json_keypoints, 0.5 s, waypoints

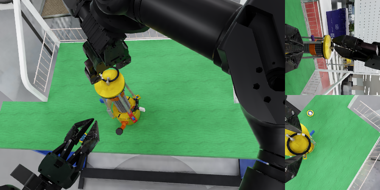R 472 21 265, 13 23 -96, 63 -77 -10, 50. L 351 61 215, 90 -40 -14, -41 -91 0, 11. Camera 160 -200 874, 38 19 -91, 10 -98 -16
{"right": {"points": [455.8, -7.1, 380.6, 449.9, 47.7, 268.4, 493.3, -6.2, 261.4]}, "left": {"points": [242.7, 109.1, 231.5, 344.7, 46.2, 215.0, 357.6, 74.9, 214.9]}}

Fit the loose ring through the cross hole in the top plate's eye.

{"right": {"points": [451.2, -5.2, 380.9, 462.3, 31.3, 266.3, 477.9, 9.9, 264.1]}, "left": {"points": [242.7, 109.1, 231.4, 344.7, 46.1, 215.0, 357.6, 74.8, 214.9]}}
